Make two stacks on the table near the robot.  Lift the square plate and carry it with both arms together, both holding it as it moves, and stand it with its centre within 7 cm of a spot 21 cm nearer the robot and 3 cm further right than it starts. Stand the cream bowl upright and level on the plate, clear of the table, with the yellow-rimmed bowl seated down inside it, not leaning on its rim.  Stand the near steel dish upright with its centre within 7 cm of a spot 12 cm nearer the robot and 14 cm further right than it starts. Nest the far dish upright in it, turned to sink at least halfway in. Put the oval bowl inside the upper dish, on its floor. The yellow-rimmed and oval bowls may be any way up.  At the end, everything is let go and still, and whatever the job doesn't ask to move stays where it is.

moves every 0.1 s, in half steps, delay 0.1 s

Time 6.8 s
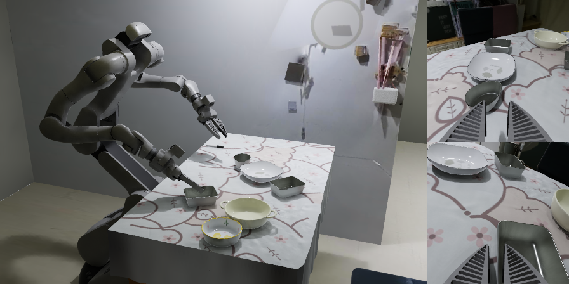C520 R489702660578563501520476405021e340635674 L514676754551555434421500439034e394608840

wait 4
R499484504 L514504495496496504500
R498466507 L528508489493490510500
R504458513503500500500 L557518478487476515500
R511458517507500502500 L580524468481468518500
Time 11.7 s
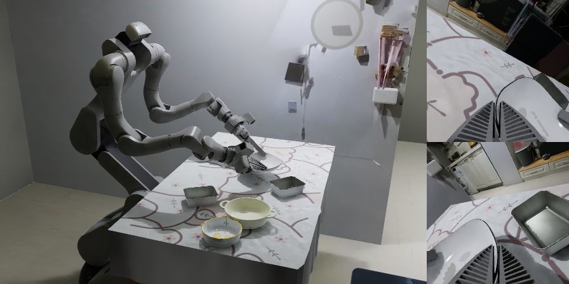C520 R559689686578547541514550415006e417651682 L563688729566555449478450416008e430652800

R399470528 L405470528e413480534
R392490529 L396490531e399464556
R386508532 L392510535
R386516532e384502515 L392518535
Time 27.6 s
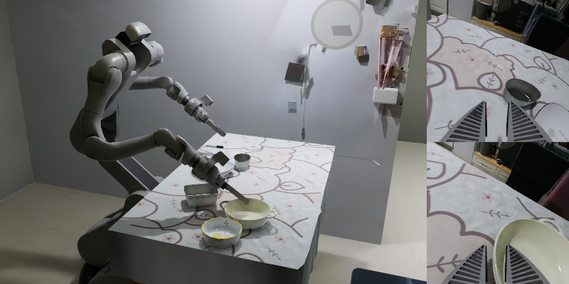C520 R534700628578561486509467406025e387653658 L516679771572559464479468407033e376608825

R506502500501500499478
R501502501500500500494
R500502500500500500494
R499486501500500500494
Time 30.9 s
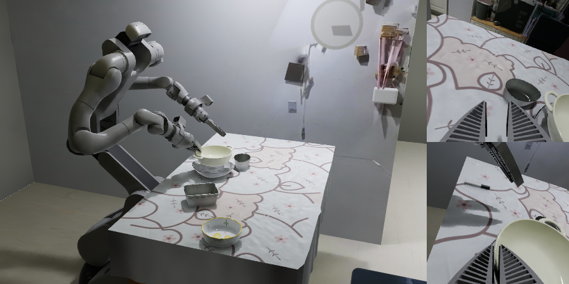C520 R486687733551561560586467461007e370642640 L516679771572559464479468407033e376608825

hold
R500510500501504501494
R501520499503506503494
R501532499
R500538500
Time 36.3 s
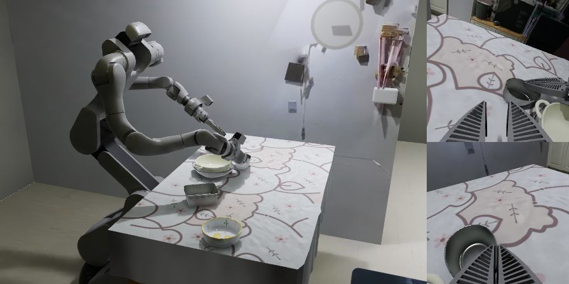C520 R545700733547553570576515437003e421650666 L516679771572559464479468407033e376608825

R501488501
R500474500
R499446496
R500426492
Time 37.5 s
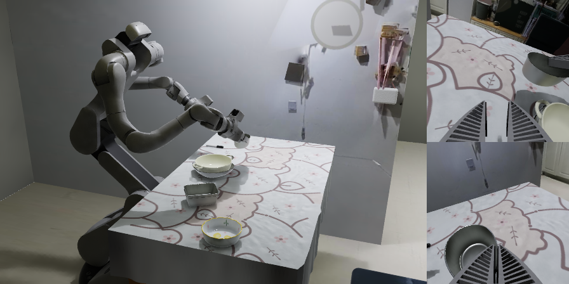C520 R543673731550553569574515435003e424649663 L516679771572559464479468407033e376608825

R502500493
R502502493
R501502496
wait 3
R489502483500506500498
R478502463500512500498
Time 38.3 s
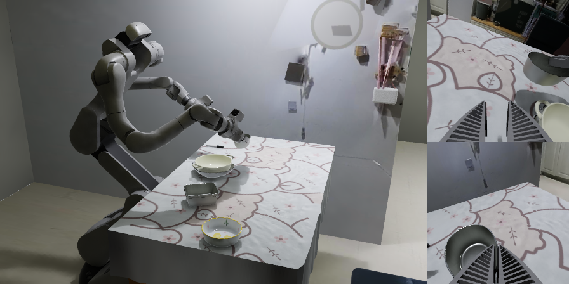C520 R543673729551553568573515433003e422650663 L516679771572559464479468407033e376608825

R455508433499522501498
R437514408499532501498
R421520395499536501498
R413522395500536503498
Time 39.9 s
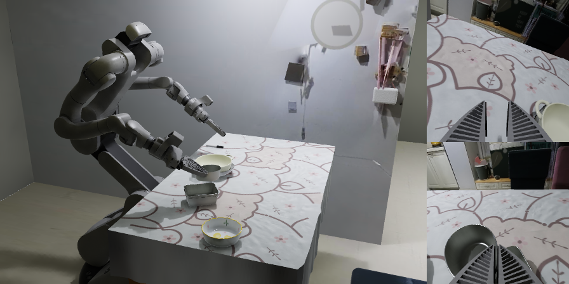C520 R493680648585553497489513402003e353640697 L516679771572559464479468407033e376608825

R468532456501516499498
R481544474503510500498
R492548489
R499546496
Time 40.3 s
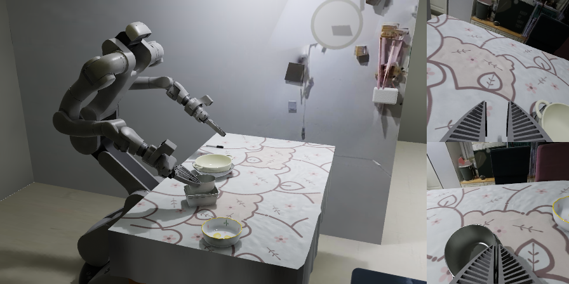C520 R487688639584553489479514403003e351636702 L516679771572559464479468407033e376608825

R500540500
R503534503
R504524504
R504514504e493500493
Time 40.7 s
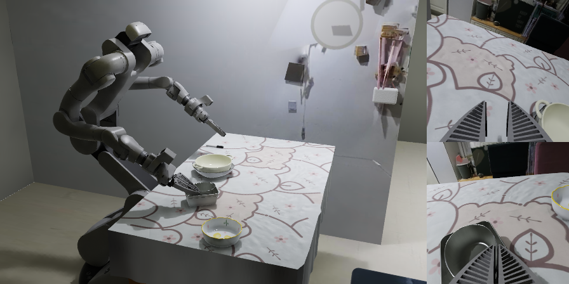C520 R486696638584554489478514404003e351636702 L516679771572559464479468407033e376608825

R506504503499500499514e493500493
R506502506499498499508
R504502507500498500505
R503502506
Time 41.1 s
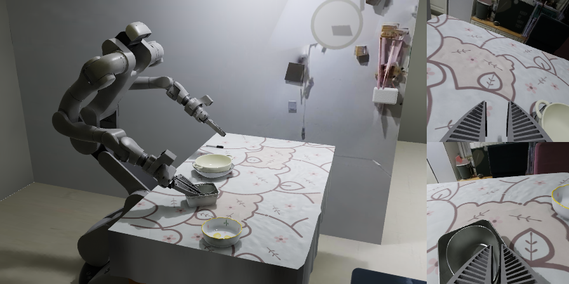C520 R486697638584553488478513403010e350636701 L516679771572559464479468407033e376608825

R503502506
R503502506
R503502506
R501500501
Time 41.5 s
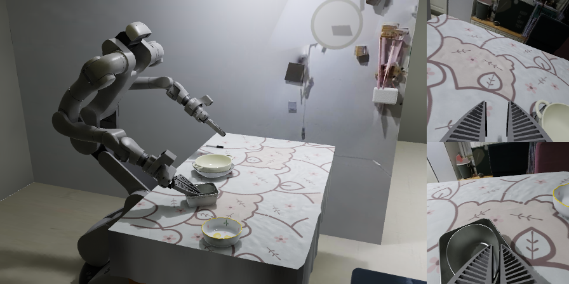C520 R486697639584553489478514403009e350636701 L516679771572559464479468407033e376608825

hold
hold
R500480497
R500462494
R503456480497500500500
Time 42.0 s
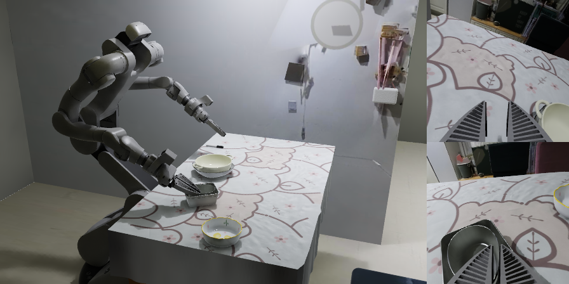C520 R486695639584554489478514403009e351637701 L516679771572559464479468407033e376608825

R506458469493500501500
R522474437484496507509
R537488406476494512509
R550496385470492515514
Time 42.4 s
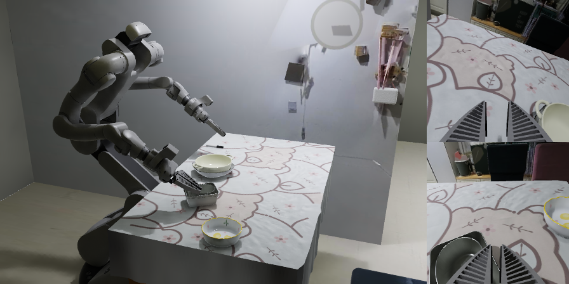C520 R489690630581556486479506402014e354641693 L516679771572559464479468407033e376608825

R556498379469492514510
R552498384470494512512
R546500395473494512508
R535500427481494510507
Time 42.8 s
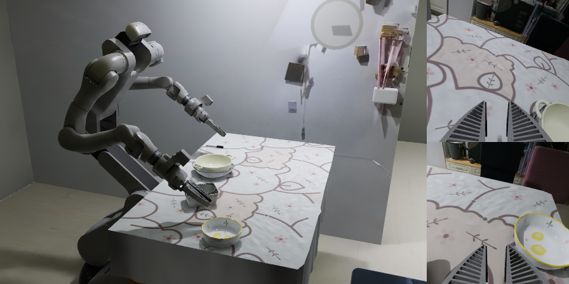C520 R498691607576561477484484403029e364649672 L516679771572559464479468407033e376608825

R526498452487496507500
R513498479494498503500
R504498493
hold
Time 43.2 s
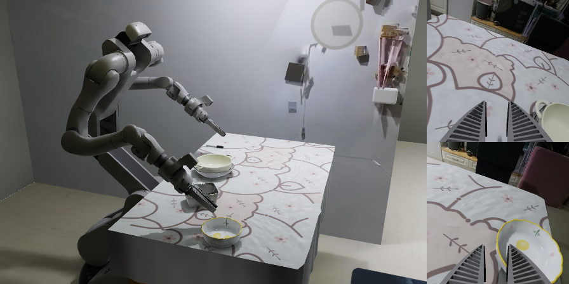C520 R502692599574562474487476404033e369650663 L516679771572559464479468407033e376608825

hold
hold
hold
hold
hold
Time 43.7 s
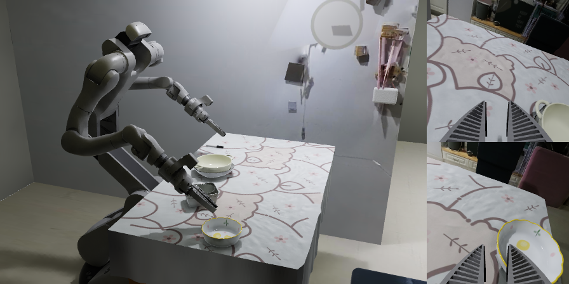C520 R502692599574562475487476404033e370650663 L516679771572559464479468407033e376608825

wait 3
R511510497
R524520493
R537526492
R543528487
R537524487
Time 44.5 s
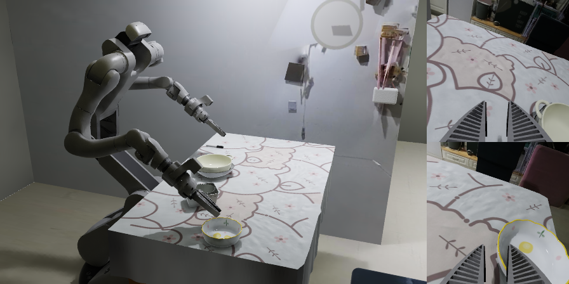C520 R506696597574563475487477404033e373651662 L516679771572559464479468407033e376608825

R531518489
R524512493497500500487
R520508495499500501487
R511504497499500501474
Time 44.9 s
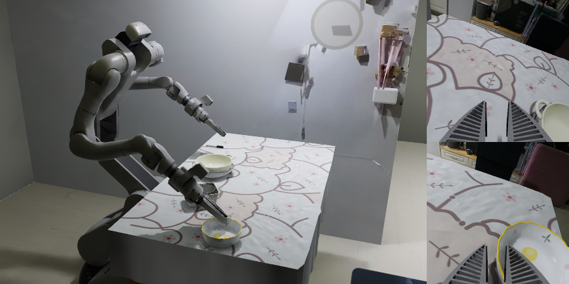C520 R511700595574562475487476404023e378652661 L516679771572559464479468407033e376608825

R506502497499500501482
R503504503
R501504501
R501488507
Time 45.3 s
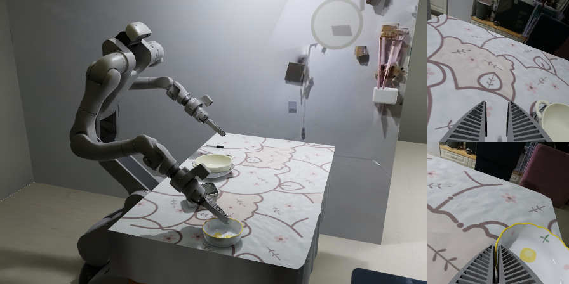C520 R513700595574563474487476404005e379652660 L516679771572559464479468407033e376608825

R500472514
R495452544500490500496
R493444571501484499496
R483450600503478500496
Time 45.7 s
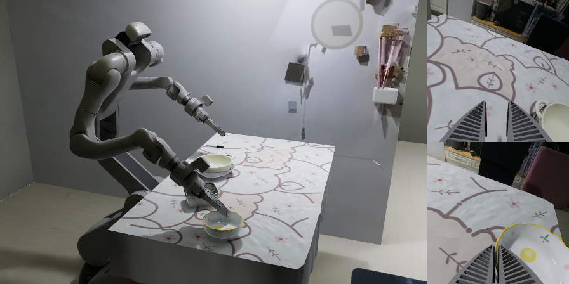C520 R512694601575563478491476403005e377652659 L516679771572559464479468407033e376608825

R478456621501474501496
R475464632501470501496
R475472641503470503496
R473478642503470503496
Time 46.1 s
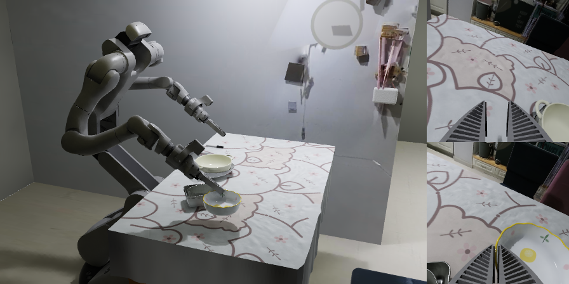C520 R509684625577563493509477403005e369649658 L516679771572559464479468407033e376608825

R473478642504470501496
R475482641504470501496
R475484641503470503496
R475484641503470503496
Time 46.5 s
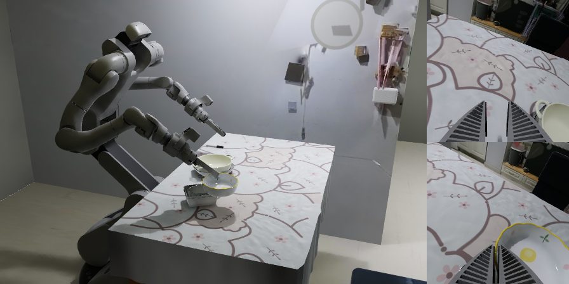C520 R504680654576564511530480407005e362646657 L516679771572559464479468407033e376608825

R475484638501470501496
R478482635503470500496
R481480633501470499496
R482480631501470499496
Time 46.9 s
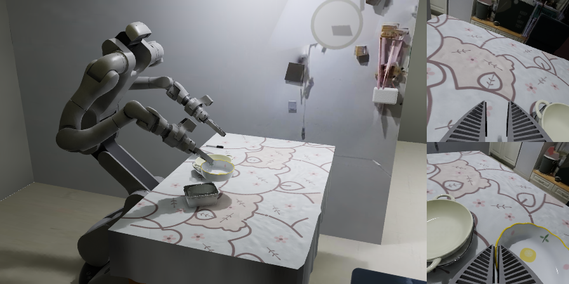C520 R498678684571565529550483415005e362645653 L516679771572559464479468407033e376608825

R485480628501470499496
R488482626500472497496
R489484624500472497496
R492490613500474497496
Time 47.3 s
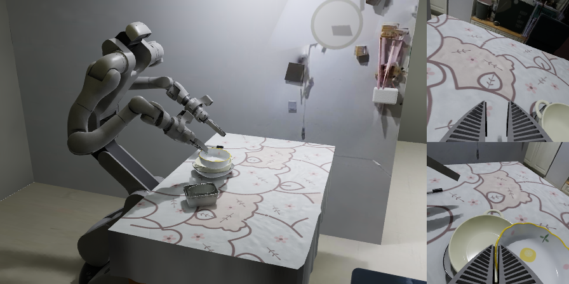C520 R492676713561564546568486428005e370647649 L516679771572559464479468407033e376608825

R500494600499476496496
R504504568500484497496
R511512537500492497496
R507508519
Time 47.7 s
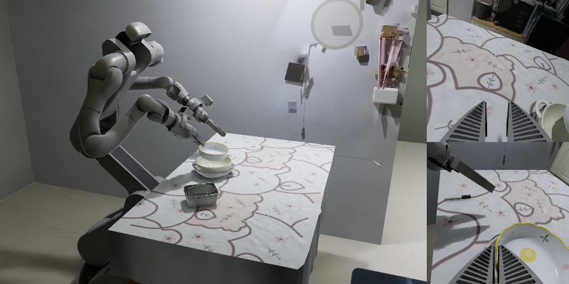C520 R490678731554564554578487439005e380649648 L516679771572559464479468407033e376608825

R505498509
R507494502
R504494501
R504494501
R504494501
R504496501
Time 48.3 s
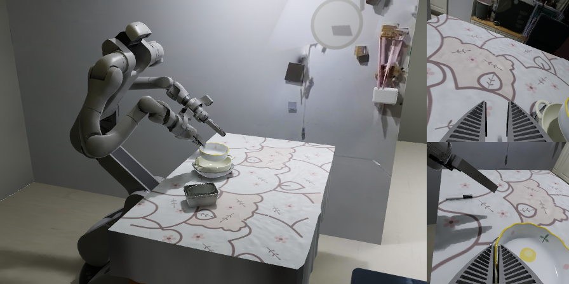C520 R491679733554564555578486439005e381650649 L516679771572559464479468407033e376608825

hold
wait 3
R501510496501504499496
R503522492501508499496
R497542491501506501496
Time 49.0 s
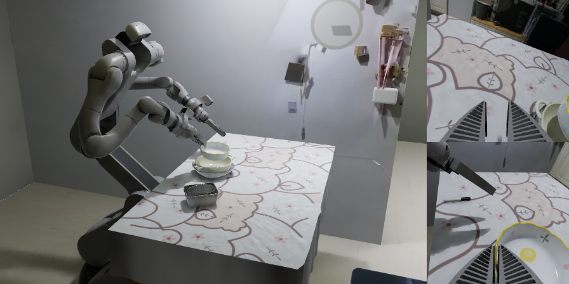C520 R492679733556563555577485438005e379649649 L516679771572559464479468407033e376608825

R496552496
R496552496
R494546494
R497538494
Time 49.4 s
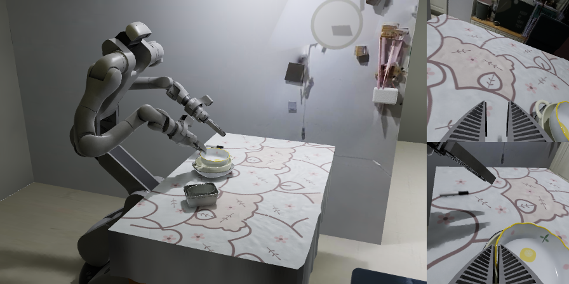C520 R492687733556562554576486437005e373648650 L516679771572559464479468407033e376608825

R497532494
R497524494
R497518494
R500512494499502501514
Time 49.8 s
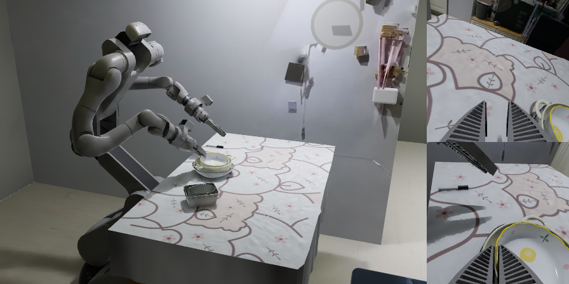C520 R491692733556562554576486437005e371647650 L516679771572559464479468407033e376608825

R500508494499502501506
R497506497
R494508497
R494508497
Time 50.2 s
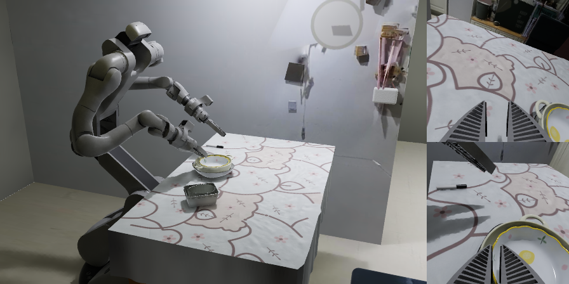C520 R492692732557562554576486436011e370647650 L516679771572559464479468407033e376608825

R496506499
R497504497
R499504499
hold
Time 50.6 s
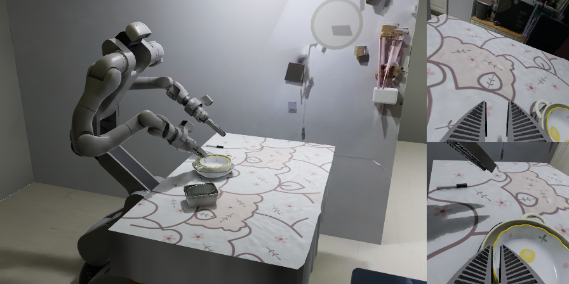C520 R492693732556563553576486436011e370647650 L516679771572559464479468407033e376608825

hold
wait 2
R499482501
R496464504
R489458480501502499505
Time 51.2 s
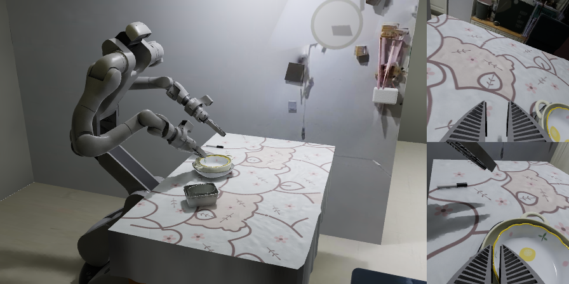C520 R491692732556564553576486436011e370647650 L516679771572559464479468407033e376608825

R481462457503504500505
R459476426504506501512
R445478406507508502510
R428490402508510506515
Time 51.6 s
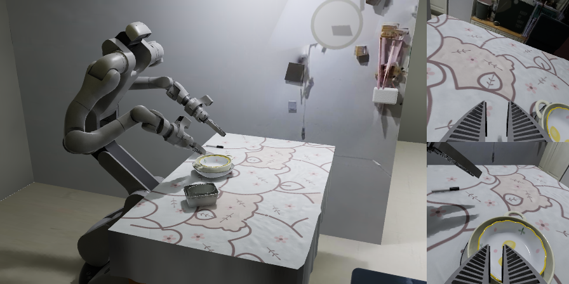C520 R489684717560562551572486432020e361642647 L516679771572559464479468407033e376608825

R423496405508510509511
R423496405510510507515
R427496404511510506511
R431498400511512506515
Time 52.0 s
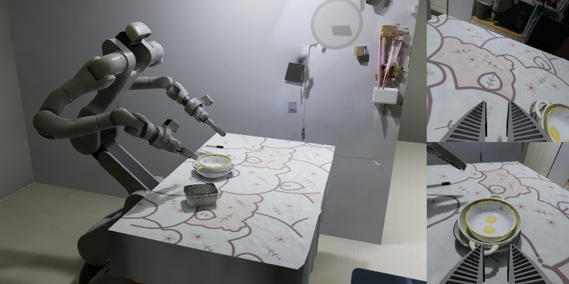C520 R478680694563561548566490426039e340626648 L516679771572559464479468407033e376608825

R437496394508512506510
R440492391507512504515
R444490390508514503511
R451490397508514503513
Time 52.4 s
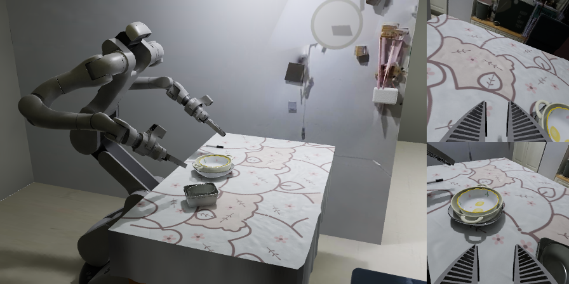C520 R466678671565560546560495420056e329617656 L516679771572559464479468407033e376608825

R457490403507512502509
R470492432506508500508
R480494453503506500500
R491494479
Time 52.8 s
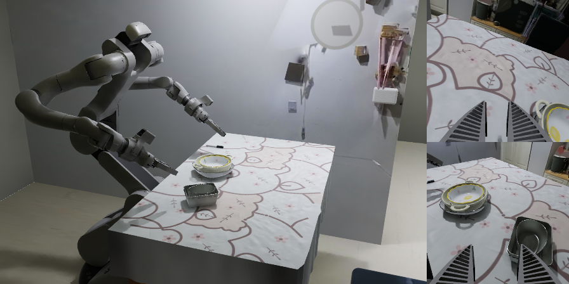C520 R458677654568559543554500416068e327615659 L516679771572559464479468407033e376608825

R497496494
R501496501
R501496501
R501496501
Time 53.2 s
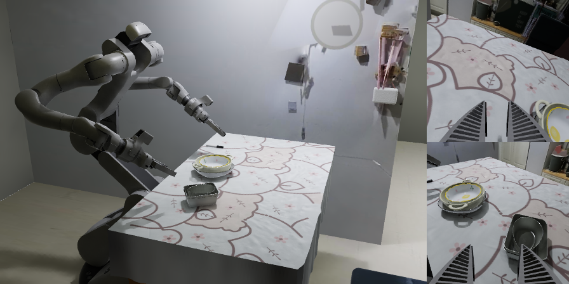C520 R457677652568559543553500415069e327615660 L516679771572559464479468407033e376608825

hold
hold
hold
hold
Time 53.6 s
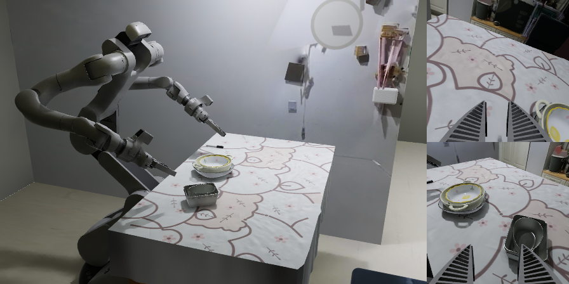C520 R457677652568559543553500415069e327615660 L516679771572559464479468407033e376608825

hold
hold
hold
hold
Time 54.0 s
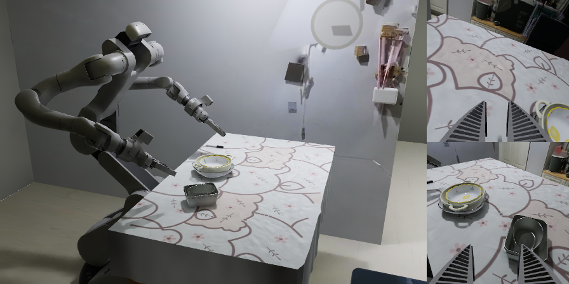C520 R457676652568559543553500415069e327615660 L516679771572559464479468407033e376608825

hold
hold
hold
hold
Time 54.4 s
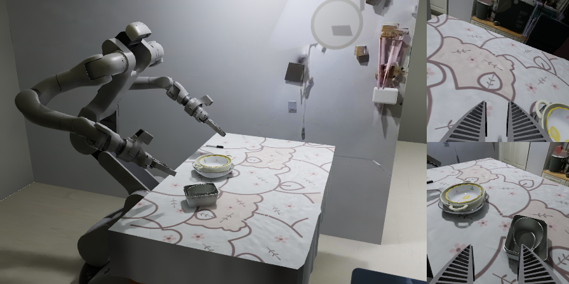C520 R457676652568559543553500415069e327615660 L516679771572559464479468407033e376608825

done
